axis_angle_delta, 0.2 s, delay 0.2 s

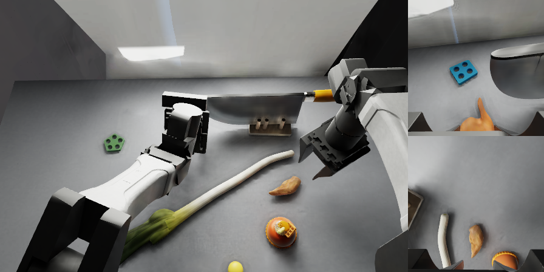R 427 -176 104, 0 0 -100, -83 -56 0, 43. L 539 90 17, 81 -5 -59, -7 -100 -1, 46. Camera 142 32 736, 49 2 -87, 5 -100 0

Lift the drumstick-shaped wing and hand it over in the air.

right position: -0.3 0.7 0.1; rotation: 0.33 -0.05 0.94 1.1; gripper: 4.3
left position: -0.1 0.0 0.9; gripper: 0.2
